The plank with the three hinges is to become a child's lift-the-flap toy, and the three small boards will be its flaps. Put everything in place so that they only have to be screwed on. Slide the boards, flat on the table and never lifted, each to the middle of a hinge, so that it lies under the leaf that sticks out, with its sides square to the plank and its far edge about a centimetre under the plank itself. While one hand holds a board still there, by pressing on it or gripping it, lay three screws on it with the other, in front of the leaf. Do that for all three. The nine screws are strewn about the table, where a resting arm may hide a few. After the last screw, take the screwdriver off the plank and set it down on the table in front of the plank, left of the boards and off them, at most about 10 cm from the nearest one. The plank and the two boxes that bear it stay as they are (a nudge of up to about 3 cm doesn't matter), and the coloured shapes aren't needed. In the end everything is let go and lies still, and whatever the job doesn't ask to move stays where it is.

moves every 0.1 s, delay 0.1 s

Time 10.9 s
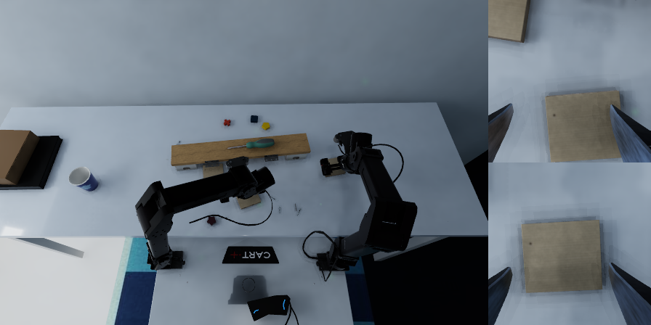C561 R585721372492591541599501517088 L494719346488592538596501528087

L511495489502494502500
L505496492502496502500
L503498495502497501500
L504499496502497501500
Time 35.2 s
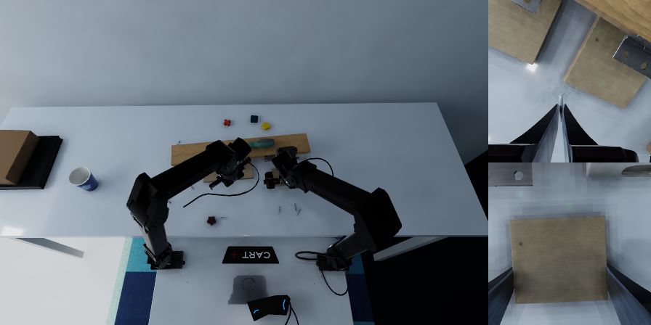C561 R532728362496591541599499512080 L485719358510598514585484551004

R483498512501503501490 L476500513502515498500
R489498508 L487501508501511499500
R492498509 L491501506501509499500
R494498511 L491501506501508498500
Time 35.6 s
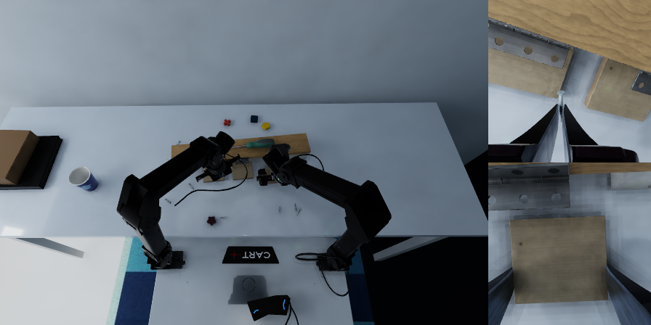C561 R528728365497591541599499510079 L477719361513598514590483539004

R494498512 L489501507501507498500
R495498511 L491500506501507498500
R495498509 L494501504501506498500
R496498509 L495501504501505499500
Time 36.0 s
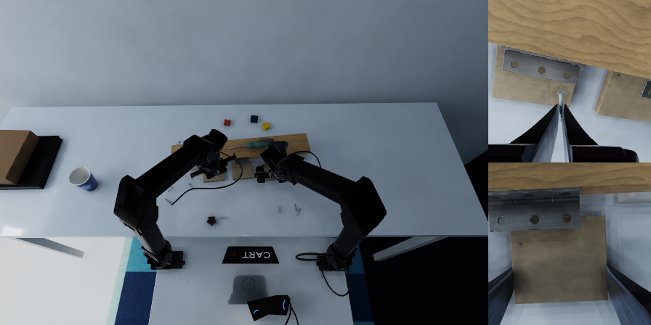C561 R526728367497591541600499509080 L472719363515598514593481533004

R496498509 L495501504501505499500
R496498509 L495501504500505498500
R496498508 L495501504500504498500
R497498506 L498501503500503499500
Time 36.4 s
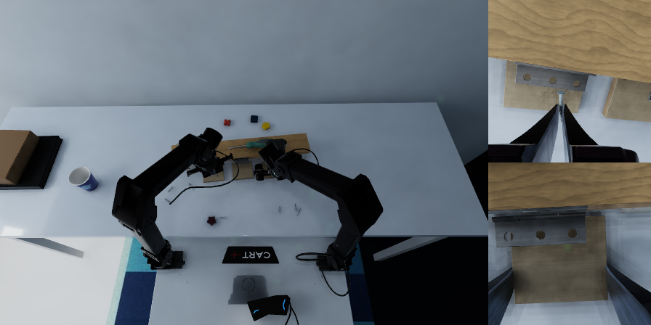C561 R525728370497591541600499509080 L470719365516598514594481529004

R497498505
R498498504 L502501500
R498498503 L502501500
R498498503 L502501500
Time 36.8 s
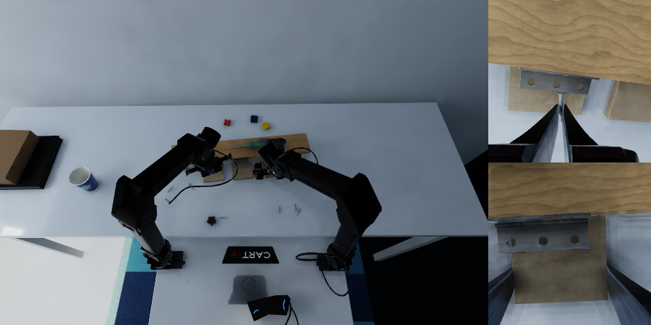C561 R525728370497591541600499509080 L469719365516598514594481528004

R498498503 L502501501
R498498503
R499499502
hold
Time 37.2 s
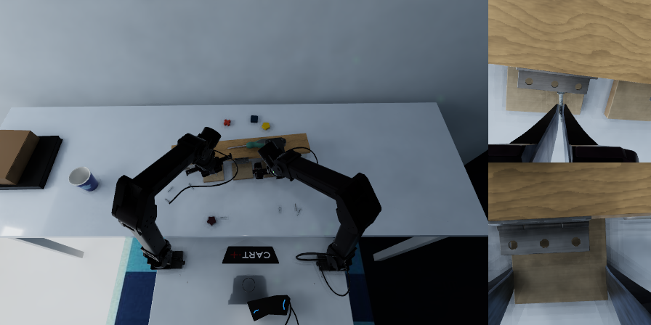C561 R525727371497591541600499509080 L470719365517598514594480527004

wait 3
R496500500
R493500500
R495500499
hold
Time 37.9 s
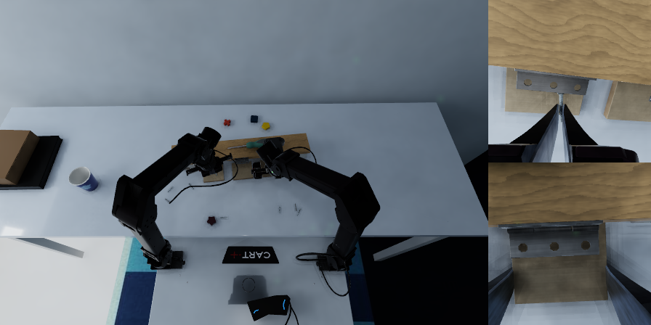C561 R523727371496591542599500510080 L470719365517598514594480527004

hold
hold
hold
R500500499500502500514
R499500498500501500509
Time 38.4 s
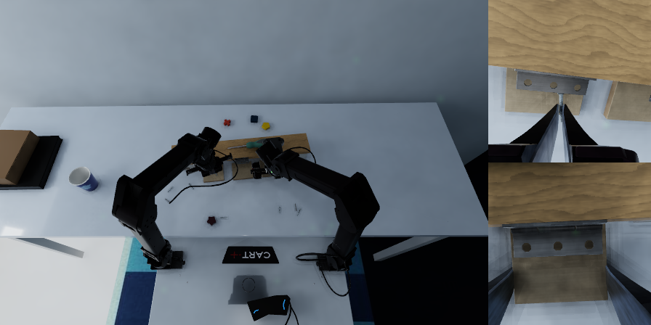C561 R523727371496591542600500509080 L470719365517598514594480527004

R499491498500500499507
R499483499
R492477498503497500500
R484477496505493501500
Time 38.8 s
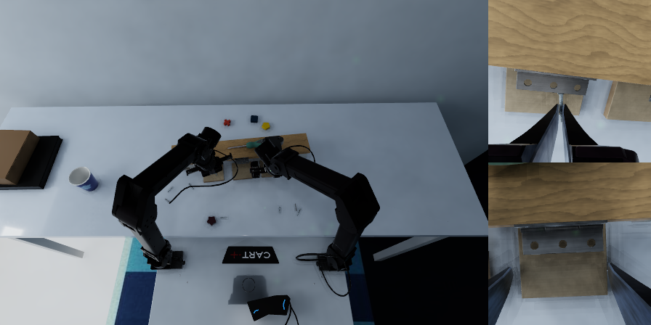C561 R522723371496590543600500510086 L470719365517598514594480527004

R473481494508488501460
R467484494510485501460
R463489495512484503460
R463494496512483503460
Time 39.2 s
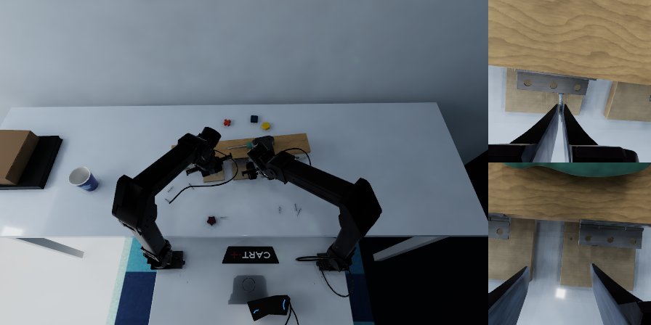C561 R510717368486585550596500526043 L470719365517598514594480527004

R463497497512483504462
R462497497513483505477
R461498496512483506493
R460498496512483506500
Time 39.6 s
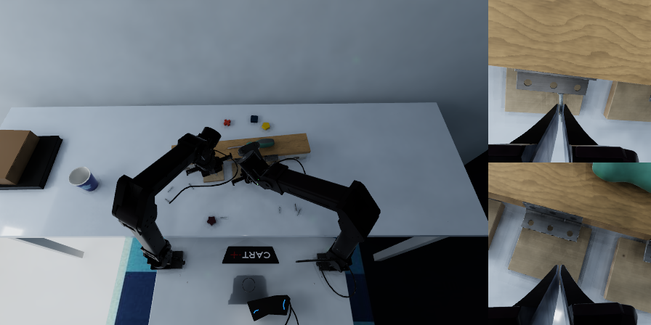C561 R497717365470576557589500546001 L470719365517598514594480527004

R461500496511484506500
R466502496509485506505
R473502497507488506505
R478502498505490505500
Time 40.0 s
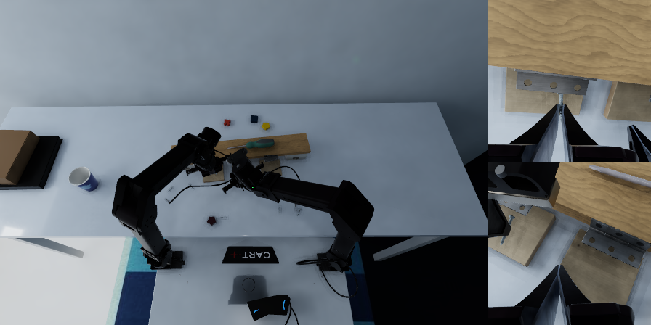C561 R485718364455567559580500560001 L470719365517598514594480527004

R481503498504492504500
R484503498504493503500
R487503497503494503500
R490502498503495503500
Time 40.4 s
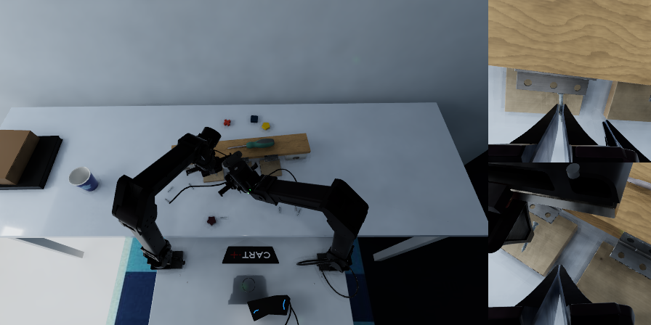C561 R480719363449563558575501566001 L470719365517598514594480527004

R490502498502495503500
R490502498502495502500
R489502497502495502500
R491502498502495502500
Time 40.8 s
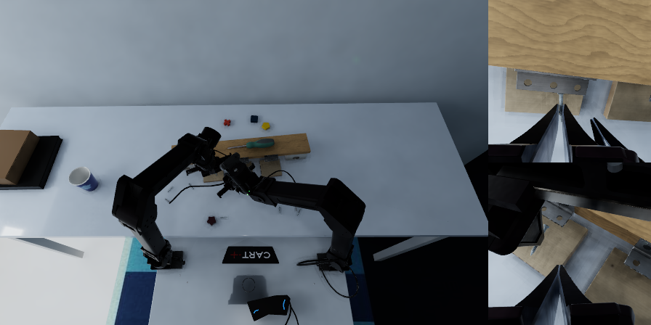C561 R477720363445561557573501569001 L470719365517598514594480527004

R494501498501496502500
R496500499
R498500500
hold
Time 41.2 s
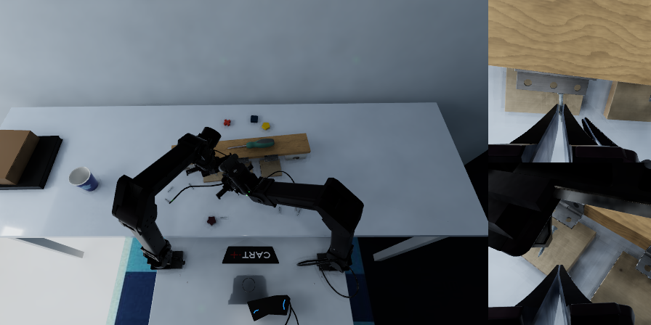C561 R476721363443560556571501570001 L470719365517598514594480527004

R498499499
R498500499
hold
hold
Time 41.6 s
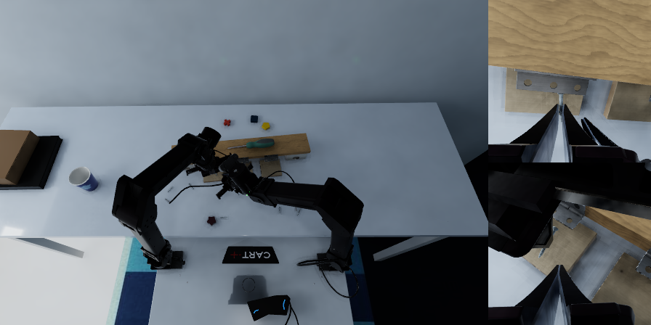C561 R476721362442560556570501571001 L470719365517598514594480527004

hold
hold
R498504500 L500504501502500493500
R497508500 L500507502503500488500
R498507500 L500505502503500489500
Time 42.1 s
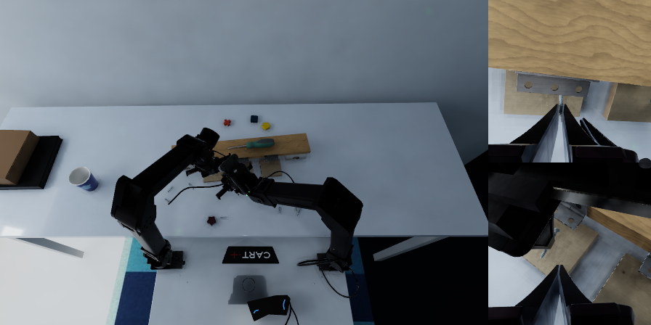C561 R475722363442560556570501571001 L469721365523596515592474528004

R498505500 L503503504504500490500
R497505500 L502504503504500490500
R497505500 L501504502503500492500
R498505500 L502502502502501495500
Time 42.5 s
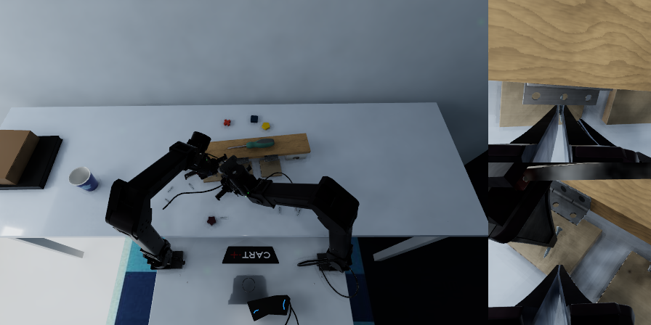C561 R475725362442560555570501572001 L469723366533592519589463528004

R499504501 L503502501502501497500
R500503500 L501502500
R501504500
R501504499
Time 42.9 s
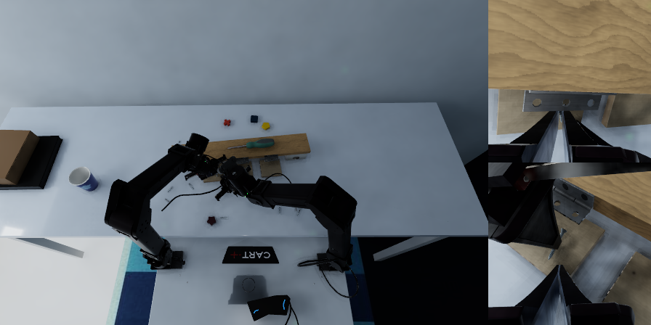C561 R474725363441559556570502572001 L470724366535591520588460527004

R501504499
R501504499
R502504499
R502504499
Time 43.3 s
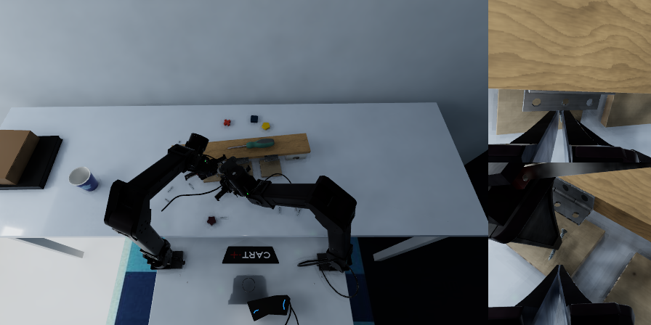C561 R474725363441559556570501571001 L470724366536591520588460526004

R502504499
R502503499
R502503499
R502503499
R502503499
R502503499
R501503499
R501503499
R501503499
R501503499
R501502499
R501502499
R501502499
R501502499
R501502499
R501502500 L500500500500500500509
L500500500500500500509
L500500500500500500506
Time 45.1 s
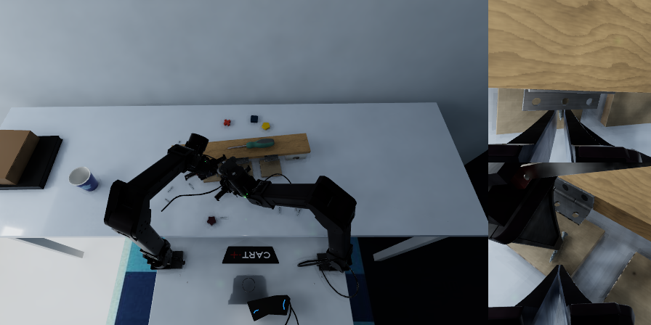C561 R474725363442559556570501571001 L470724366536591520588460526011

hold
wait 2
L500491498
L500483496
L491484491499496502500
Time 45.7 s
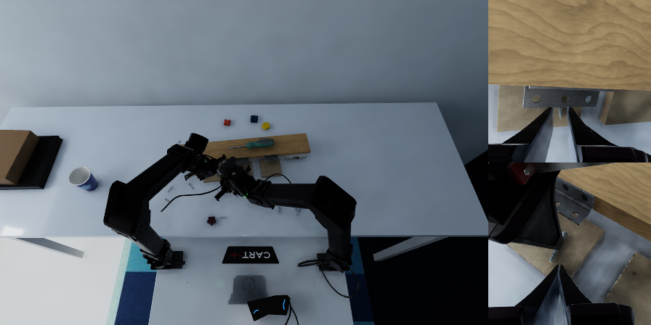C561 R474725363442559556570501571001 L470721366536591521588459526012

L483490487498492505500
L472499482497487509500
L465503480496484510500
L471504485497486508500
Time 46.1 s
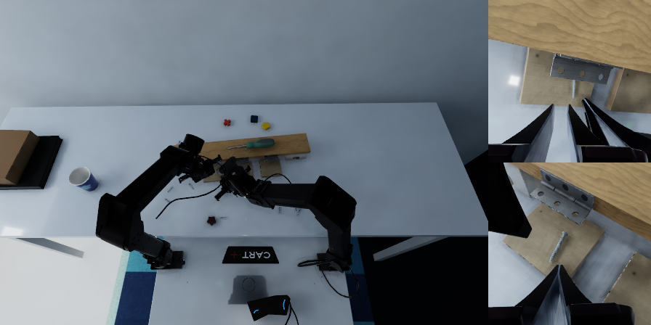C561 R474725363442559556570501571001 L462718360527594523587466536012

L471503485497486508500
L468503483496485509500
L470503484496487509500
L470504484496486509500
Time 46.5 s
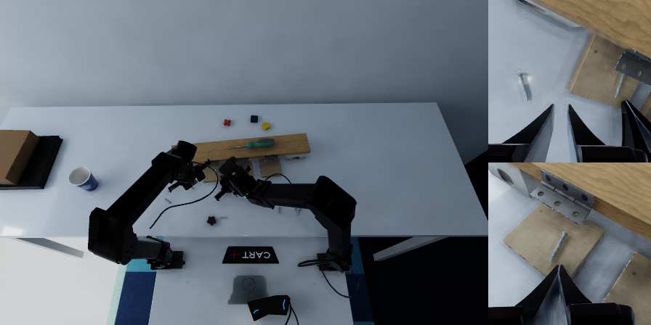C561 R474725363442559556570501571001 L452718354514596523582475551012

L467504482495485509500
L470503484496487508500
L470503483495487508511
L470503483495487508511
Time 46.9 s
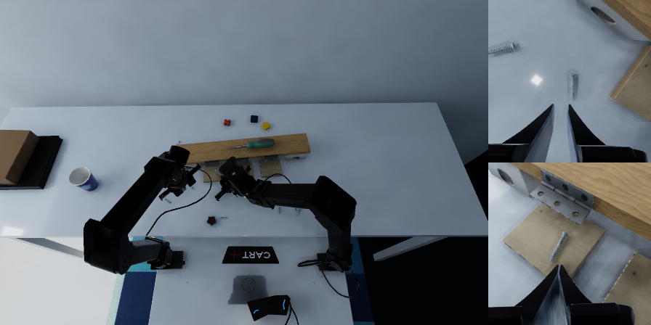C561 R474725363442559556570501571001 L442719349503598521575484564016

L470503483494487508506
L475503486495489507500
L480503488496491506500
L483502490496493505500
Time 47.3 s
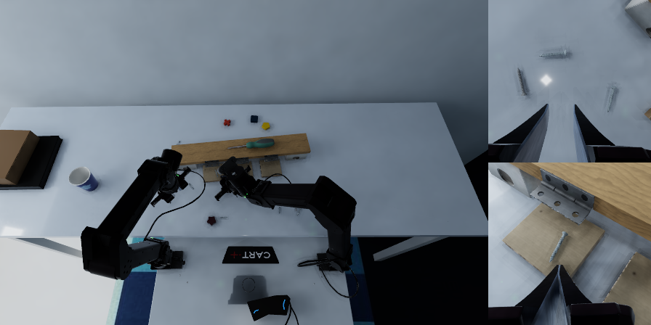C561 R474725363442559556570501571001 L433720344494599516567492574022

L485501491496494505500
L487501492497495504500
L489501493498495504500
L490502494497496504500
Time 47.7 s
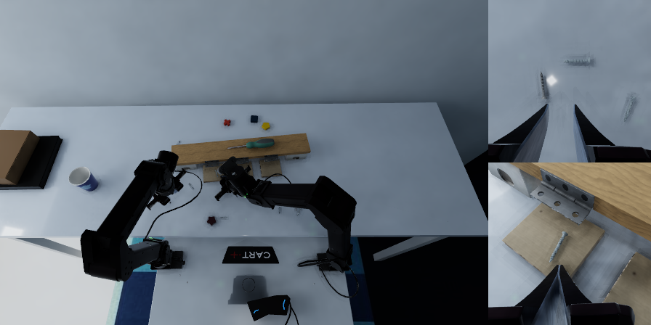C561 R474725363442559556570501571001 L430720342491599513563496578022

L490502494497496504500
L489501494497496503500
L491501495498497503500
L494501496498498502500
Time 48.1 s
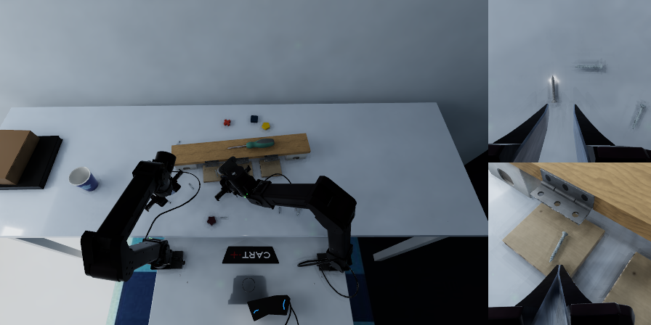C561 R474725363442559556570501571001 L427720341489599511560498580022

L496501497
L497501497
L498501497
L498501497
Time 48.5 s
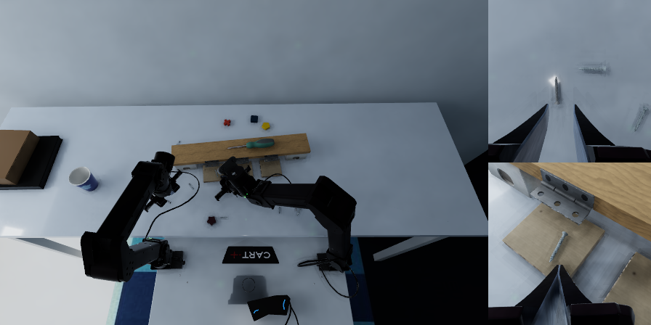C561 R474725363442559556570501571001 L427720340488599510559498580022

L498501498
L498500499
hold
hold
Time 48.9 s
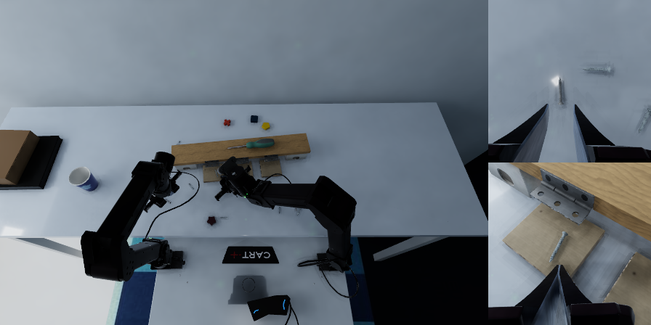C561 R474725363442559556570501571001 L426720340487599509559500581022

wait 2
L499503501
L498505502
L497507502
L497507502
L498508502
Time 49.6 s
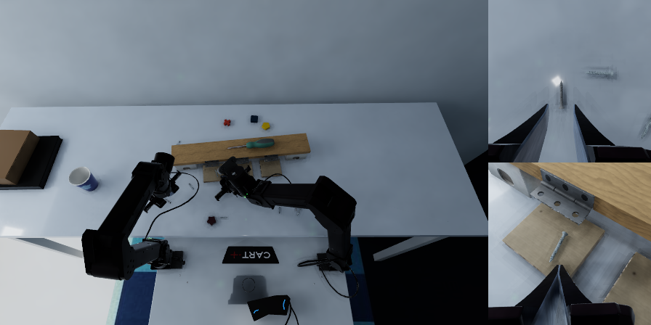C561 R474725363442559556570501571001 L426722340487599509558501581022

L498507502
L499507502
L499508502
L500508501
